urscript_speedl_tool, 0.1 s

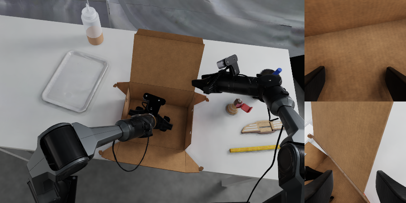R 199 684 395, -70 58 42, 70 41 59, 53. L 44 836 316, 19 87 45, 93 -2 -36, 79. Camera 851, 4 91 41, 100 -5 0

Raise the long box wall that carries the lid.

speedl(in_tool([0.045, 0.019, 0.059, 0.28, 0.10, 0.17]), a=5) # right
rq_move(120) # right
speedl(in_tool([0.001, -0.006, 0.000, 0.00, 0.00, 0.00]), a=5) # left
rq_move(50) # left
